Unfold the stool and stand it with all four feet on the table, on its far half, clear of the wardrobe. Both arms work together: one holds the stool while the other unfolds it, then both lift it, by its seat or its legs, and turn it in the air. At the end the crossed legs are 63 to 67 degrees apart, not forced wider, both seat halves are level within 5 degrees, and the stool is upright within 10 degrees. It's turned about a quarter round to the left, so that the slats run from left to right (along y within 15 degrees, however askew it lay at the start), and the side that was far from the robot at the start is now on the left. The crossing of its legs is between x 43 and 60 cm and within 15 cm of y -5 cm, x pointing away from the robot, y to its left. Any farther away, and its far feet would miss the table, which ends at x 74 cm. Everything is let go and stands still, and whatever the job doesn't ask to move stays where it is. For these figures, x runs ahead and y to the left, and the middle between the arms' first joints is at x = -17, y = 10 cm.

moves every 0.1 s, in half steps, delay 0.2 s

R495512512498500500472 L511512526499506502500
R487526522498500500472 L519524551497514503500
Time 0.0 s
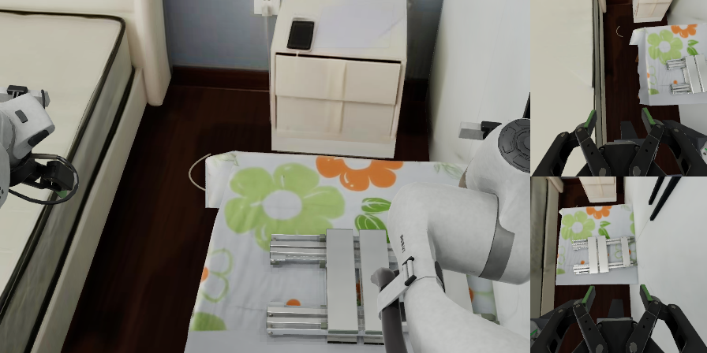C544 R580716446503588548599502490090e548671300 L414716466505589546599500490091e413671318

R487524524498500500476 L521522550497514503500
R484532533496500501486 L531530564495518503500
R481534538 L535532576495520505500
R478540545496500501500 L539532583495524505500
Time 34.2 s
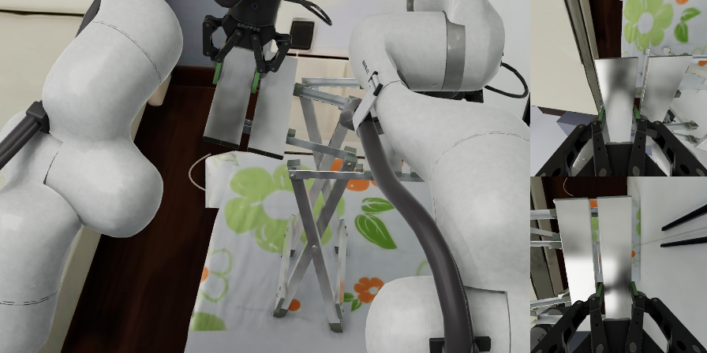C544 R566699479505598521599498489056e555645347 L491691502477596486597522490056e447662420

R385560500496502507490 L518596489494502477490
R409548498495500505490 L521582486495502481490
R415548497495500505490 L521582484495502481490
R423546497495500503490 L523580484496502483490
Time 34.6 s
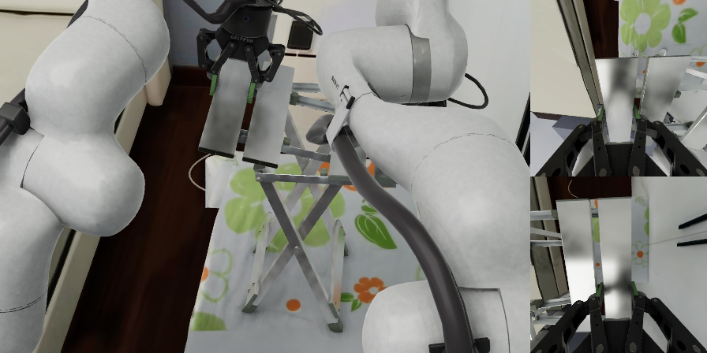C544 R554704481503597522599499488056e555645347 L489698503481597486598517489056e442657416

R429544495495500503490 L525576485496502483490
R433542496493498504490 L525574485496502483490
R439540497493498504490 L527572485496502484490
R445536495492498502490 L527568485496502484490
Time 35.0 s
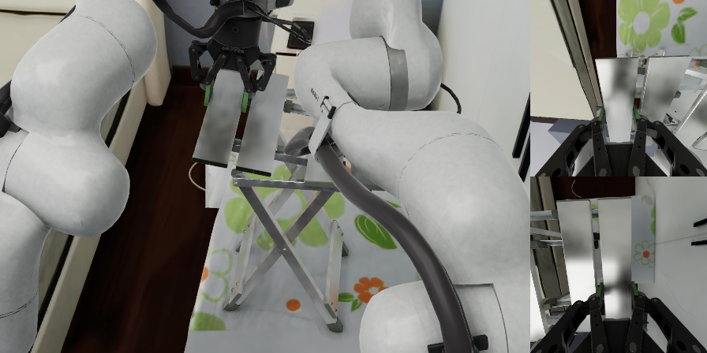C544 R546708482502597522599500488056e554645348 L487703503485598485599513489056e438655413

R449534494494500501490 L528564487497502486490
R457528494494500501490 L530558488497502486490
R462528495494500501490 L532556488497504486490
R462526495494500501490 L530554488497504486490
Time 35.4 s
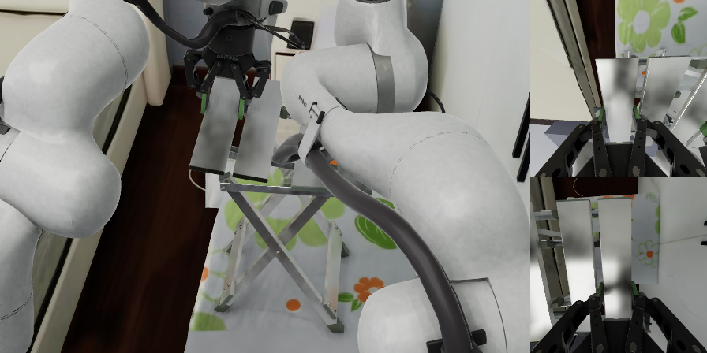C544 R541711482502597522599500488056e554645349 L486706503487598485599511490056e436653411

R458526496494500501490 L526554489497504488490
R454528497 L522554490497504488490
R454526499 L520550491497502488490
R458524498 L520546491498502490490
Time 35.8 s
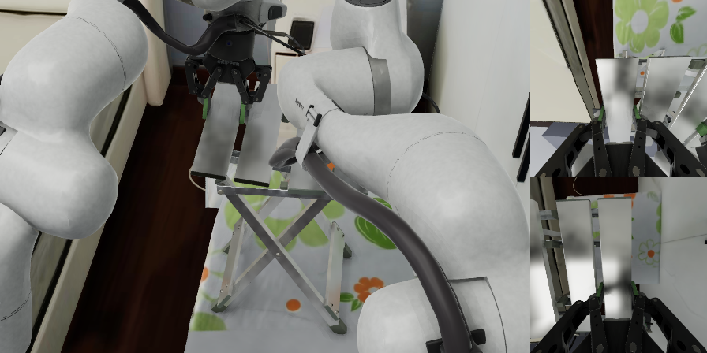C544 R540712482502598522599500488056e554645349 L486709502489598485599509490056e436652410

R465522499 L520542491496502491490
R465520499 L521540493496502491490
R467518498 L521538493496504491490
R468518498 L521538493496504491490
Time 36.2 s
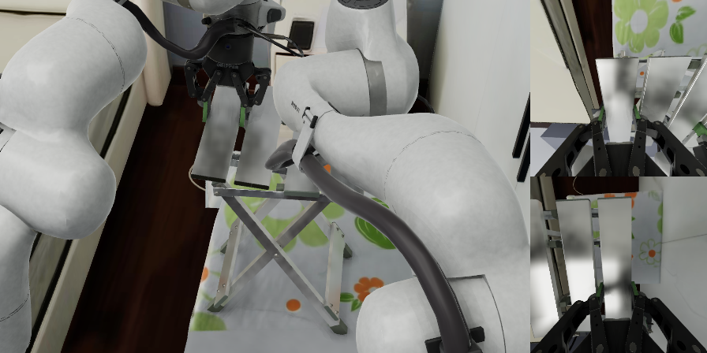C544 R538713482502598522599500488056e553645349 L486710502490598485599509490056e435652409

R468518498 L521538493496504491490
R468518498 L521538493496504491490
R468518498 L521538493496504491490
R468518498 L521538493496504491490
R468518498 L521538493496504491490
R468518498 L521538493496504491490
R468518498 L521538493496504491490
R468518498 L521538493496504491490
R500500500500500500490 L500500500500500500490
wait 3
R494502501 L506502499
R488506501 L510506500
R486506501 L512506499
R482508502 L518508498
R478510501 L522510497
R478510501 L522510497
R478510503 L522510499
R480510503 L522510499
R480510503 L522510499
R480508503 L522510499
R480508503 L522510499
R480508503 L522510499
R480508503 L522510499
R480508503 L522510499
R480508503 L522510499
R480508503 L522510499
R480508503 L522510499
R480508503 L522510499
R478512501 L524512498
R476514502 L526516498
R474516502 L528518497
R474518502 L530520497
R474518502 L530520497
R476516502 L530520497
R476516502 L530518497
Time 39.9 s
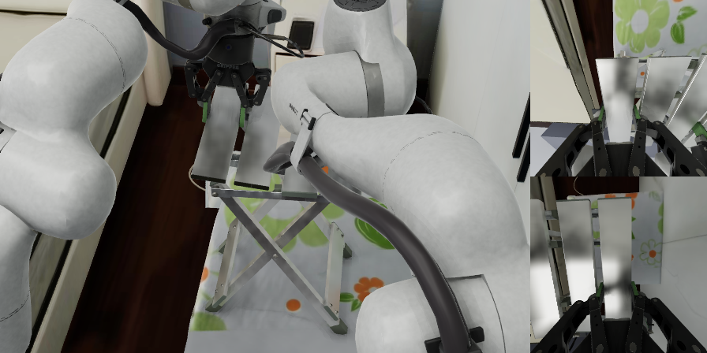C544 R537713482502597522599500488056e553645349 L486710502489598485599509490056e435652409

R478514501 L530518497
R478514501 L530518497
R478514501 L530518497
R478514501 L530518497
R478514501 L530518497
R478514501 L530518497
R478514501 L530518497
R478514501 L530518497
R478514501 L530518497
R478514501 L530518497
R474516502 L530520497
R469518501 L530522497
R468518502 L530522497
R466518502 L530522497
R466518502 L530522497
R468516502 L530522497
R468516502 L530522497
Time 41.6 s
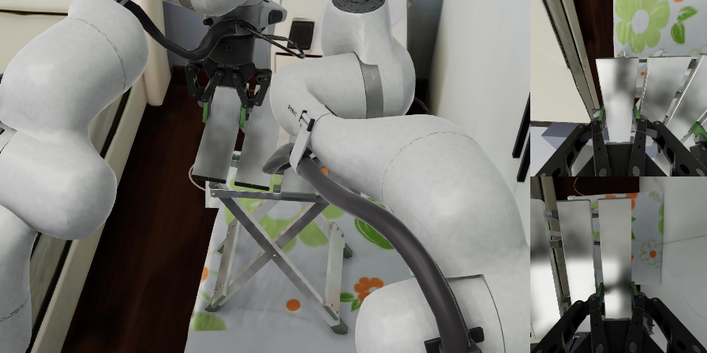C544 R537714482502597522599500488056e553645349 L486710502489598485599510490056e436652409

R469516501 L530522497
R469516501 L530522497
R469516501 L530522497
R469516501 L530522497
R469516501 L530522497
R469516501 L530522497
R469516501 L530522497
R469516501 L530522497
R469516501 L530522497
R469516501 L530522497
R484512502 L516516498
R500508500 L500510500
R503484505497496503490 L501494498498498490490
R508458508495494503490 L501478498496496484490
R524448531493478506490 L508472492498482482490
R538440552493464506490 L516468488497468480490
R547450571491454506490 L523476486500458484490
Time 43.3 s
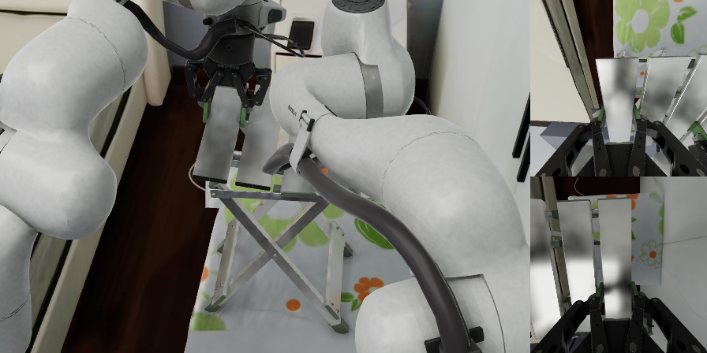C544 R537713483502597523600500490056e553645350 L487710502490598484599509492056e435652409

R549464580491448504490 L527486485499452488490
R547478587491446504490 L532496486500450490490
R545484590490446502490 L535502485502450491490
R543486590492444502490 L542506485502448493490
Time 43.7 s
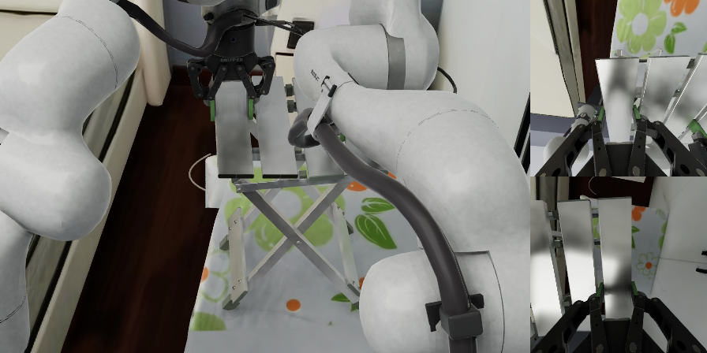C544 R544708492496597523599501512056e555644357 L490706499498598482599504514056e434651408

R541484589492444500490 L545506483504448493490
R536484588492444500490 L549504482505448495490
R534482586492444500490 L553504481505448495490
R530484585492444500490 L557504482505448495490
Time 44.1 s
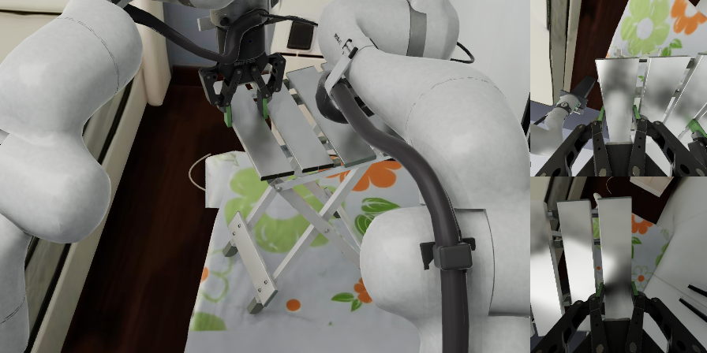C544 R550708504490597521592501539056e556645371 L497706497503598482591504540056e435651407

R528484586491444498490 L562504482505446495490
R526486586491442498490 L566506485505446495490
R523488585493442498490 L569508487505446495490
R519490584494444500490 L574510490505448495490
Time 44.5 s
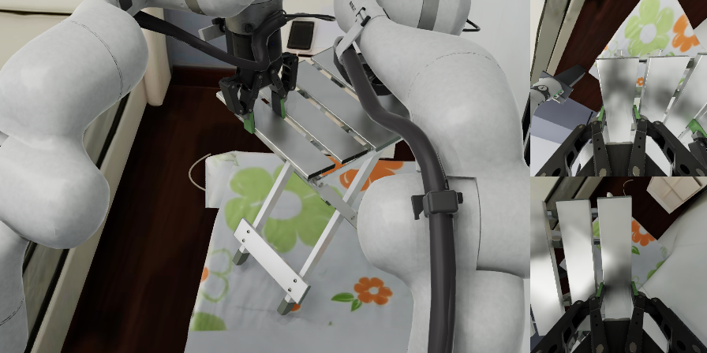C544 R554708516485598516578501563056e557648385 L505705494508599485577504564056e435650405

R518492582494444500490 L576510491505448495490
R516492579494444500490 L579510495505448495490
R516494579494444501490 L582512500505450495490
R515494575494448501490 L581512504505452495490
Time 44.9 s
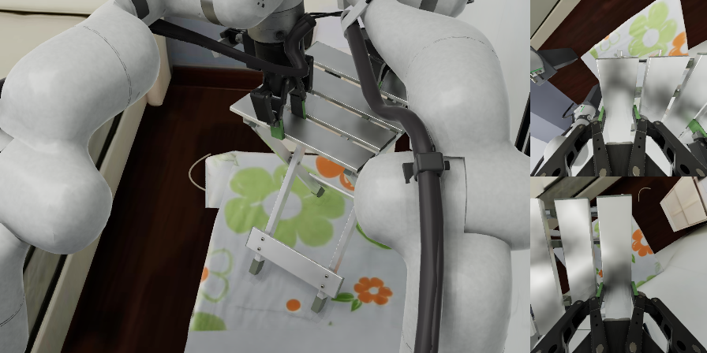C544 R556708527483598511557501582056e558654400 L515706492511599488555504583056e437650404

R514496571494452501490 L581512509505456495490
R515504560495460503490 L570520509503466497490
R517512549497470503490 L560526510503474497490
R517510537497480503490 L544528510504484499490
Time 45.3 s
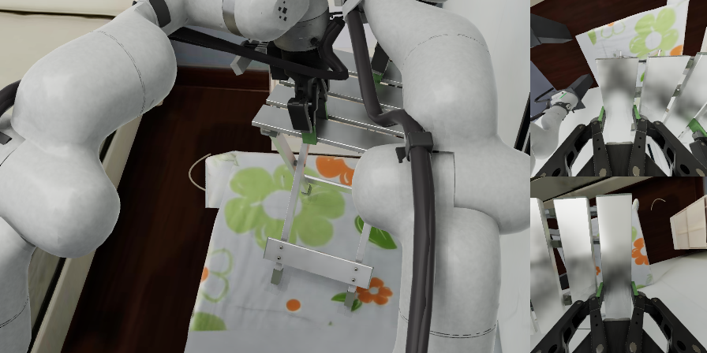C544 R555709536481598505532502595056e559665415 L526707492515599492530503595056e439651404

R518512524499490502490e515562550 L528530505504494499490
R518510514 L517530502
R518508508 L510530498504506499490
R517508504 L507530496504506499490
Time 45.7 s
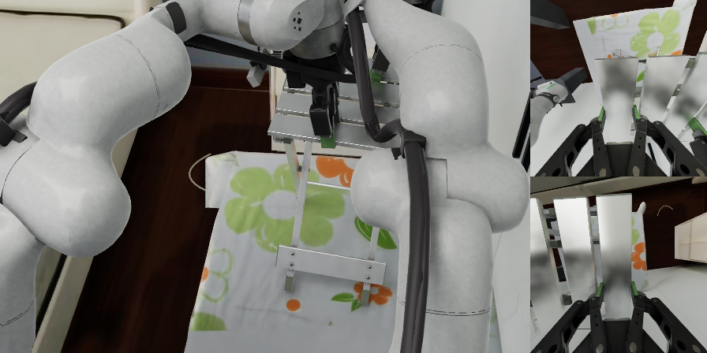C544 R555713541481598501520503598056e560675424 L532711493516598494519503598056e442653406

R517512504 L505534497504506499490
R515512502 L505532497504506501490
R515512502 L505532497504506501490
R514514499 L506534500504506501490
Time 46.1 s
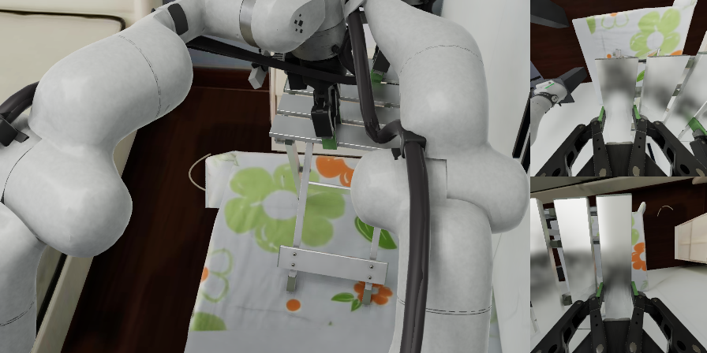C544 R556714542481598501520503598056e560675425 L532711493516598494518503598056e442653406

R515514494 L505534505504506501490
R514514490 L506536509504506501490
R514516488 L507536513504506501490
R514516488 L507536513504506501490
R514516488 L507536513504506499490
R514516488 L507536513504506499490
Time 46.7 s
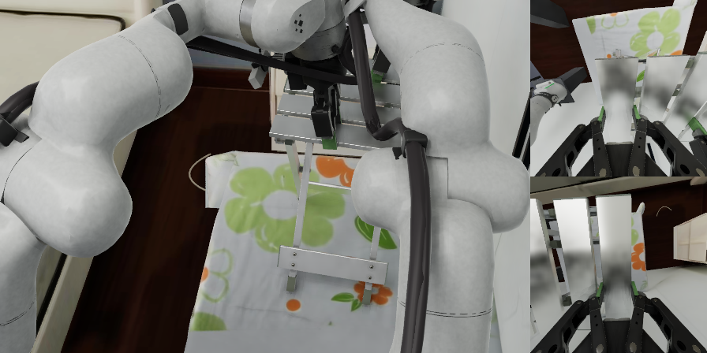C544 R556714542480598502520502598056e560674423 L532711493516598494518503598056e442653406

R514516488 L507536513504506499490
R514516488 L507536513504506499490
R514516488 L507536513504506499490
R511514487 L507534511504506501490
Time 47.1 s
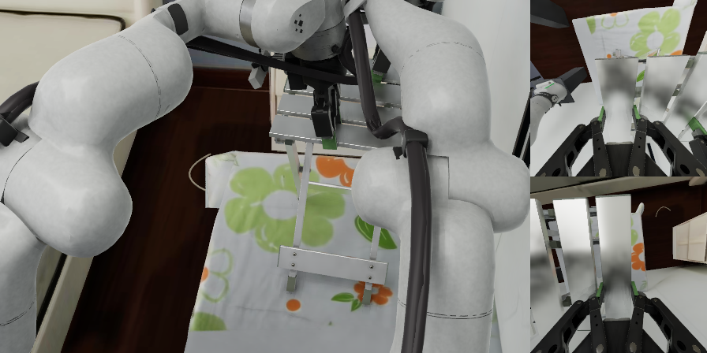C544 R556714542480598503521501598056e560673423 L532711493516598494518503598056e442653406

R511512487 L506532509502506501490
R509510487 L504530509502506501490
R507510488 L504530509
R506508490 L502528508
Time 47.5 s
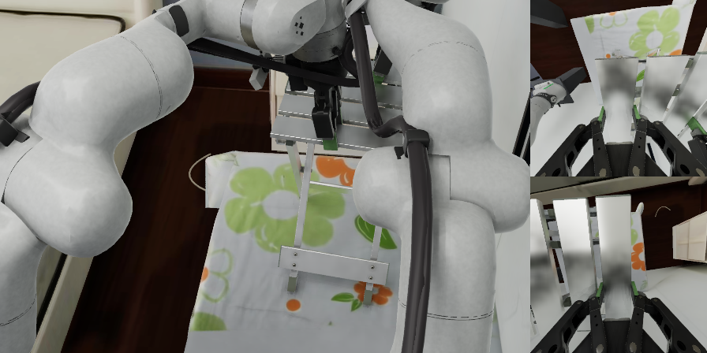C544 R556715541480598503521502598056e561672422 L533712494517598495519502598056e442653406

R504504491 L501524506
R504502491 L500524506
R502500493 L499522504
R502498493 L499520504
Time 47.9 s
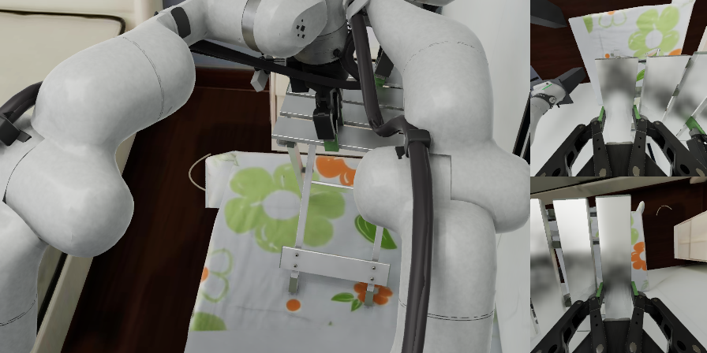C544 R557716541480598502522502598056e561672422 L533713494517598495519501598056e443653407

R502498493 L499518502
R500496494 L497516503
R500496494 L497516503
R500496494 L497516503
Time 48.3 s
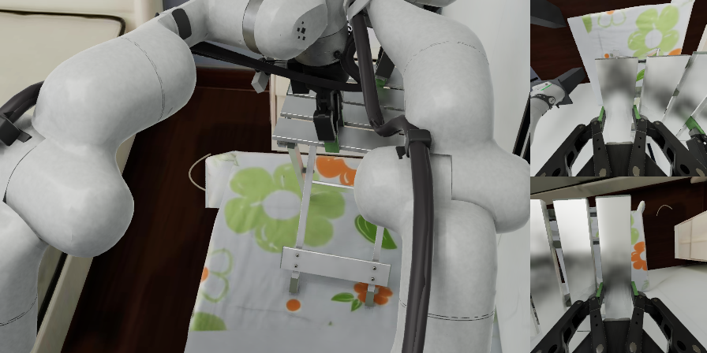C544 R557716541479598502522503598056e561672422 L533714494517598496520501598056e443653407

R500496494 L497514503
R500496494 L497514503
R500496494 L497514503
R500496494 L497514503
R500496494 L497514503
R502496493 L497514503
R502496493 L497512503
R503496495 L497512503
R501496496 L495510505
R501494496 L495510505
R501494496 L495510505
R501494496 L495510505
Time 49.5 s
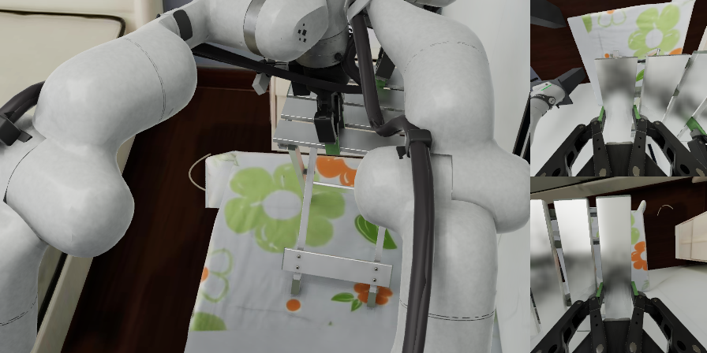C544 R557717540480598501521503598056e561672422 L534714494517598495520501598056e443653407

R500494498 L493508506
R500496498 L493508506
R500496498 L493508506
R500496498 L494508508
R500496498 L494508508
R500494500 L495504503
R500494500 L498498500
R499492502 L500494498
R499492502 L500492498
R498490507498500500490 L497490497502502501490
R497488511 L495486497504502501490
R495488514 L493486498
R490488519 L491486498
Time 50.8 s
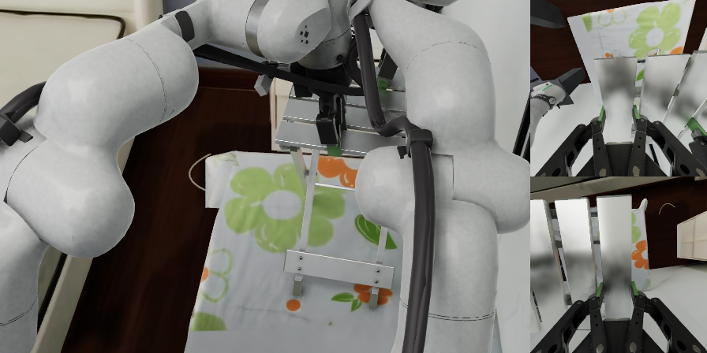C544 R558716539480598500521505598056e561672422 L535715493517598495521501598056e443653406

R489490521e500542533 L490486500
R489490521e501538529 L490486500
R489490521e501534527 L490486500
R489490521e500532525 L490486500
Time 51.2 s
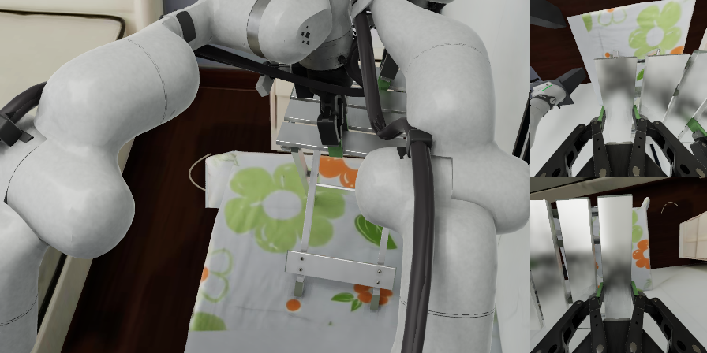C544 R559716539480598498520506598056e562674423 L535715493517598495521501598056e443653406

R491490521e500530523 L489486499
R491490521e499526519 L491486498
R494492518e500522516 L493486496
R496496516e501518514 L494488493
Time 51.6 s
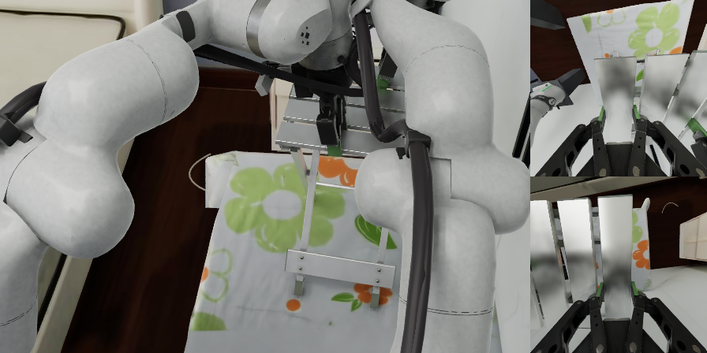C544 R558716540480598498520506598056e562675425 L535715493516599496521500598056e443653406

R499500513e500514510 L496490493
R501504512e502512510 L498492490
R503506512e502512508 L500494490
R505506511e502512508 L501494489
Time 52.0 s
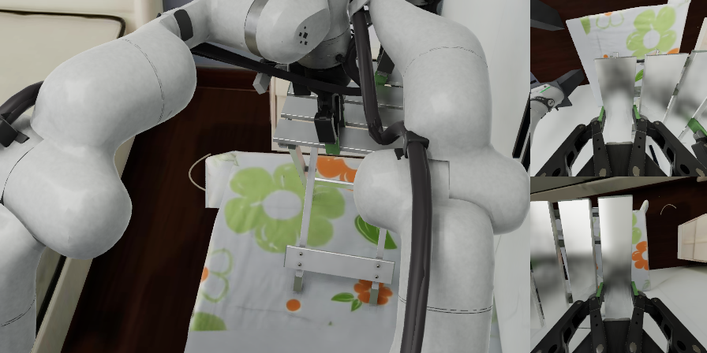C544 R557714540480598498519505598056e561677426 L534714494516599498521499598056e442653406

R505506511e502510508 L502494491
R505506511e502510508 L502494491
R505504511e502510508 L502494491
R505504511e502510508 L502494491
R505504511e502510508 L502494491
R505504511e502510508 L504494491
R505504513500504500490e501520514 L503494489
R506504515e503532522 L502494485500500498490
R504504517 L502494483
R504504517 L502494483
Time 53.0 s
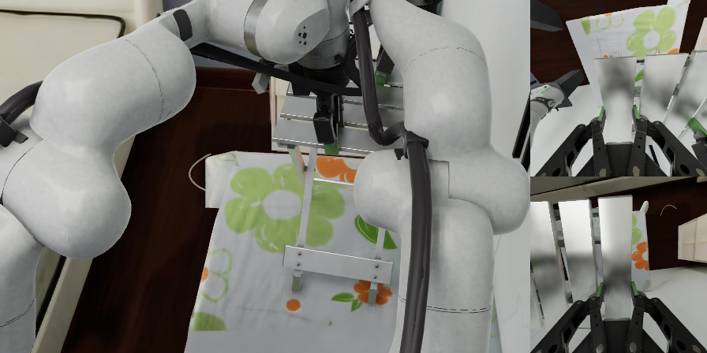C544 R557714540479598498520506598056e562677426 L533714494516599498521499598056e442653405

R506504517 L504494484
R506502517 L505494486
R506502517 L505494486
R506502517 L505494486
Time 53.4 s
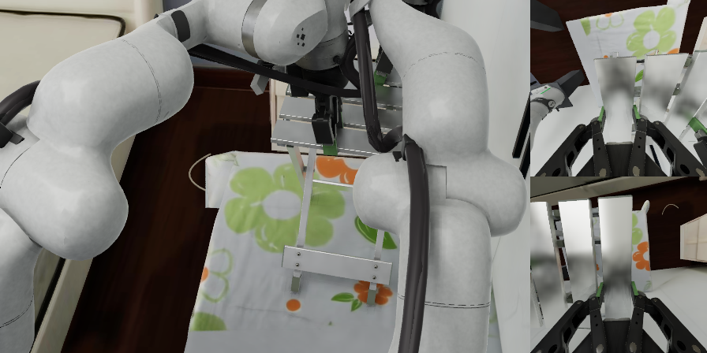C544 R557715541479598497520508598056e562681429 L533714493516599498522498598056e441652405

R506502515 L505494486
R506502515 L505492486
R506502515 L505492486
R506502515 L505492486
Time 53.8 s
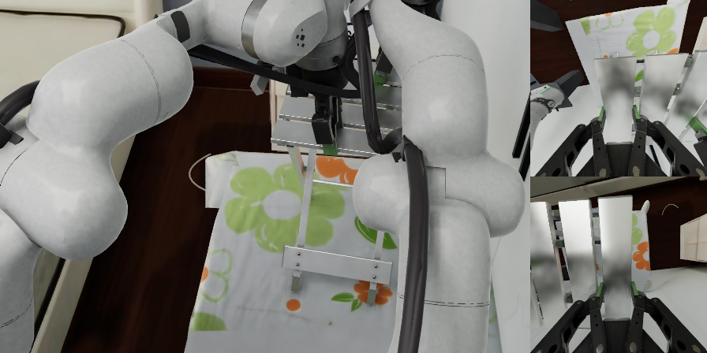C544 R557715541479598497520508598056e562682429 L533714493516599498522498598056e441652405

R506502515 L505492486
R508502515 L505492486
R506502515 L505494486
R506502515 L505494486
R508502515 L505494486
R507506511 L506496490
R506510507506502499490 L507500494
R506514507506502499490 L507506494
R505516505508502498490 L507508496496498499490
R505512505508502498490 L509504496
R505512505508502498490 L509504496
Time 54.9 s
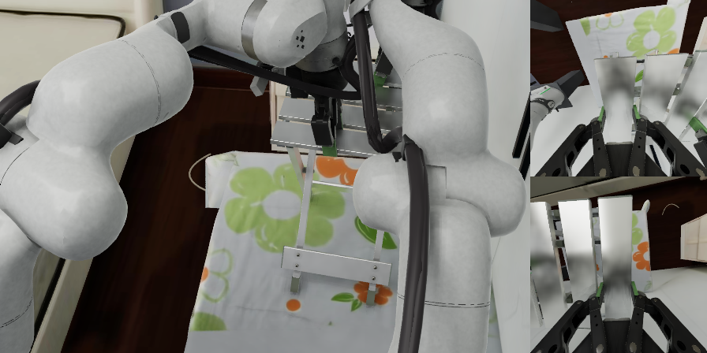C544 R557715541479598497520508598056e562681429 L533715493516599498522498598056e441652405

R505512505506500499490 L509504496
R505512505 L509504496
R505512505 L509504496
R503512505 L509504496
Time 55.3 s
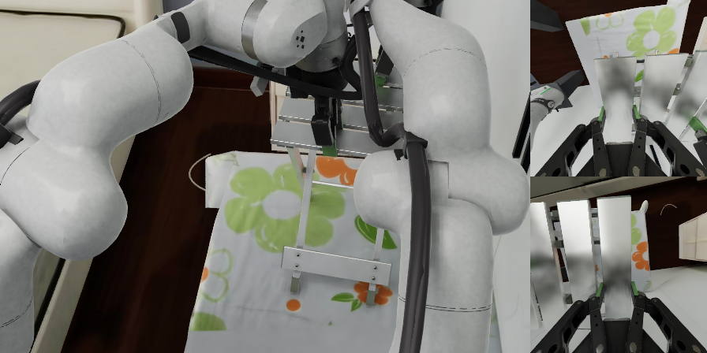C544 R557715541479598498521507597056e562678426 L533715493516599498522498598056e441652405

R503512505 L507504496
R503512505 L507504496
R503512505 L507504496
R503512505 L507504496
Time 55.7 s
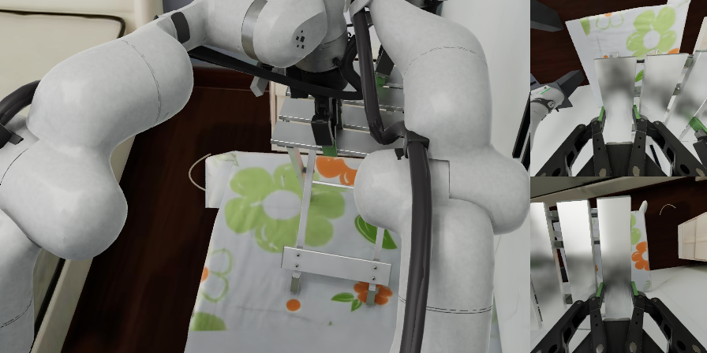C544 R557715541479598499522506597056e562677425 L533715493516599498522498598056e441652405

R503512505 L507504496
R503512505 L507504496
R503512505 L508504498
R501506504502500500514 L504502499498498500514
R500500500500500500505 L500500500500500500506
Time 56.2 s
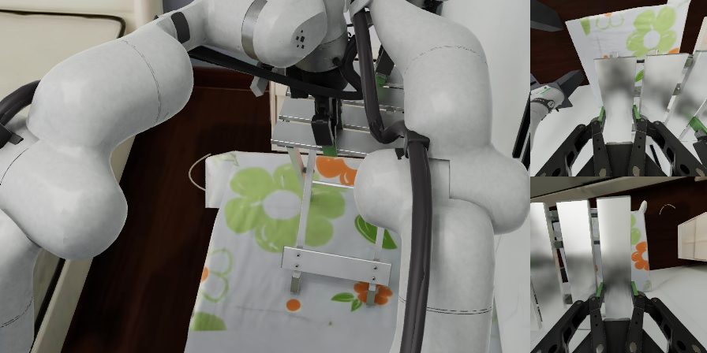C544 R557715541479598499522506597056e562676425 L533715493516599498522498598056e441652405

R500500500500500500505 L500500500500500500506
R500504490 L497502503
R503504487494498500500 L489500505
R501502481492498500500 L485494508
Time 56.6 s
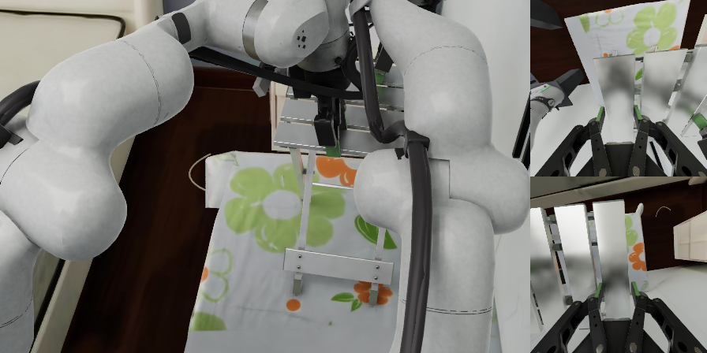C544 R557714543478598502523503597060e562676425 L534714492518598498522498597062e441652404

R501496479489498499500 L486488510
R500492477487498499500 L487480514
R500490475485496500500 L489474515
R500492477485496500500 L490470517
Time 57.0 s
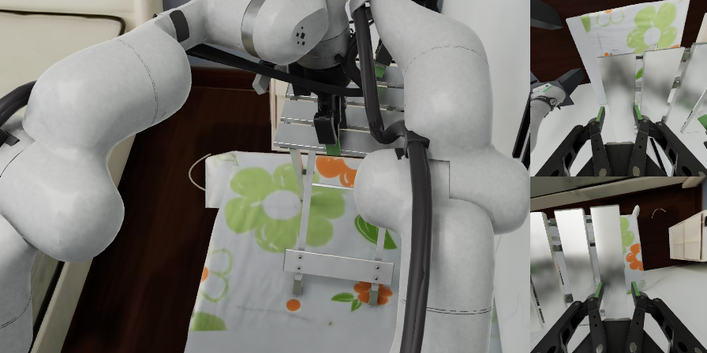C544 R557710544479598505523500597060e562677426 L534711491518598498523498597062e441652403

R503502479487496499500e506568542 L490468519
R502508477488498501500 L491468521
R500508459485498500500 L491466523501496504500
R500506451484498500500 L491470523499496504500
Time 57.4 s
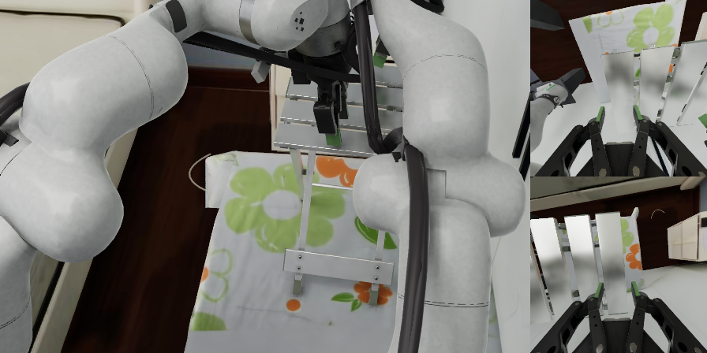C544 R556705543479598506523499597060e562682429 L534705490518598498524498597062e441651403

R499510449485496500500 L492484525499494504500
R499512449486496501500e498430451 L494496526499494504500
R500512442486496501500e497416439 L495504530499494504500
R498512435484496500500 L495506530499494504500
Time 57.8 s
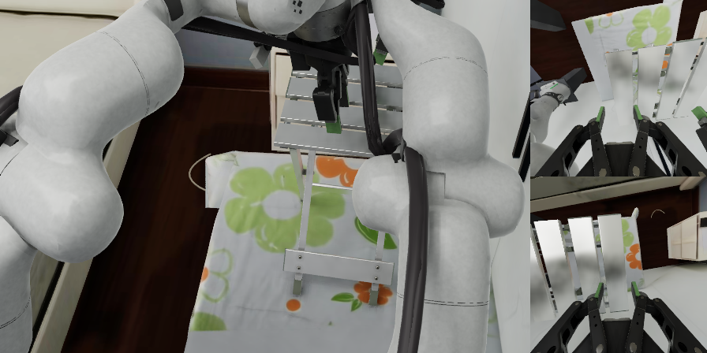C544 R556703543479598506523499597060e562682429 L533698489518598498524497597062e441651403

R498514433484494500500 L495506530499494504500
R498518435485494500500 L495506530499494504500
R497520439485494500500 L495506530499492504500
R497522439485494500500 L495506530499492504500
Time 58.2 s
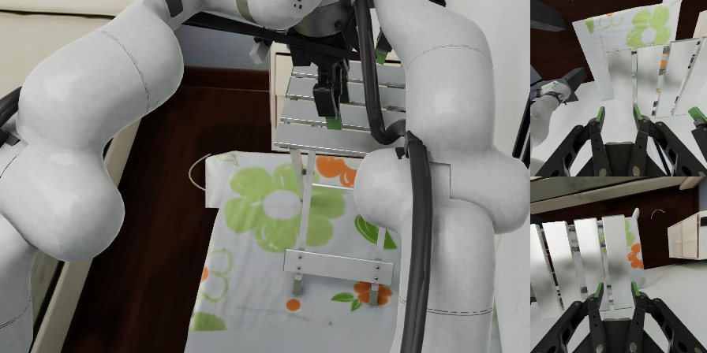C544 R556701540479598505525500597060e561674424 L534696489518598498525498597062e441652404

R498522441487492499500 L493508531499492504500
R497524447487492499500 L493510531499494504500
R497526453487492499500 L493514531499494504500
R498526457487492499500 L493516531499494504500
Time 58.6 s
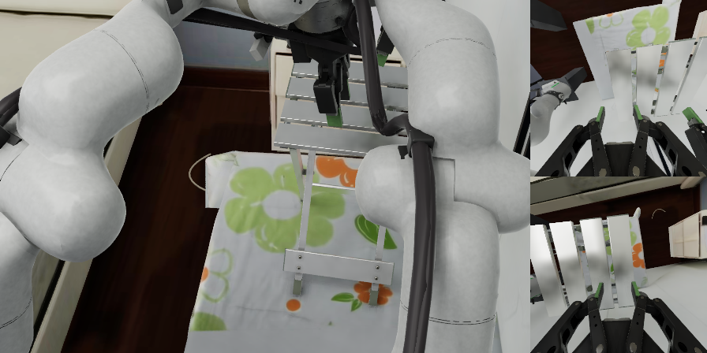C544 R556700536479598505525501597060e561669419 L534695489518598498524498597062e441652404

R499528463487492499500 L493518531499494504500
R498528466487492499500 L493518531499494504500
R498526468489492499500 L495516528501494504500
R499524469489492499500 L497510521501496504500
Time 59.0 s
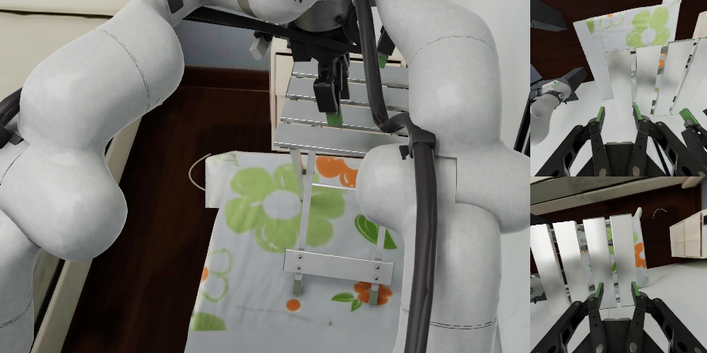C544 R556700535478598504525501597060e561667417 L533695490518598498524498597062e442652405

R499516473492494500500 L497504511
R501508481494496500500 L497498505
R503502487 L496496501
R502498493 L496496499
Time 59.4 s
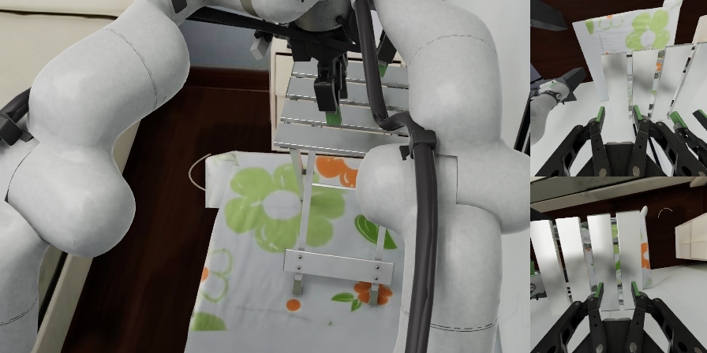C544 R555703532478598500522504597060e561666416 L533697493517599497522499598062e443654407

R503498497 L497498497
L499500496
R505500503 L499502496
R505500503 L501502496
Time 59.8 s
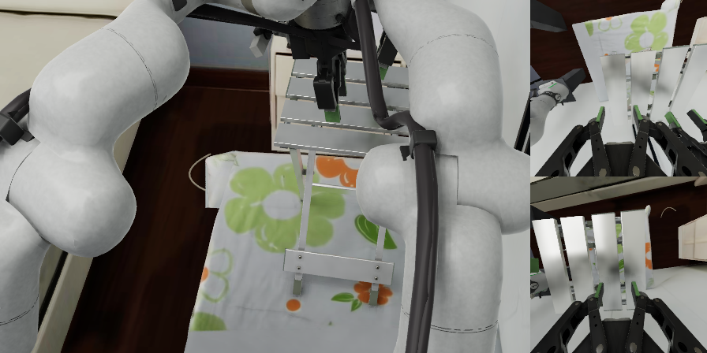C544 R555703531478598499521506598060e561666416 L533696494516599498522498598062e443654407

R505500503 L501502496
R503500503 L501502496
R503500503 L499502496
R501500504
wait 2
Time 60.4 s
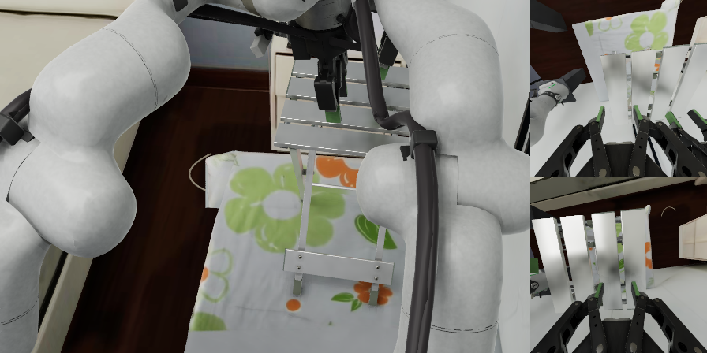C544 R556703530478598499521506597060e561666416 L533697493516599498522498598062e443654407

hold
hold
hold
hold
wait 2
